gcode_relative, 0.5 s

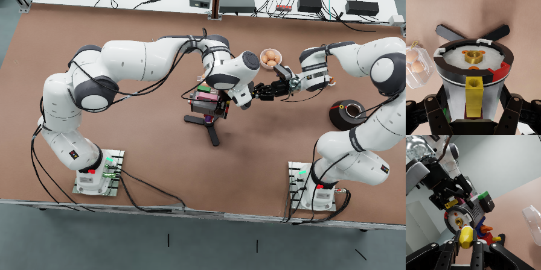R 317 -183 214, -33 94 1, 81 29 -50, 22. L 249 -33 235, 4 25 -97, -99 16 0, 75. Camera -302 10 1276, 36 1 -93, 6 -100 1

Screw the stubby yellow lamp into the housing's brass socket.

T1 G91 G1 X0.0 Y0.0 Z0.0 A0.0 B0.0 C0.0 S0.0
T2 G91 G1 X12.3 Y-3.1 Z-0.7 A-0.5 B0.7 C16.5 S34.5
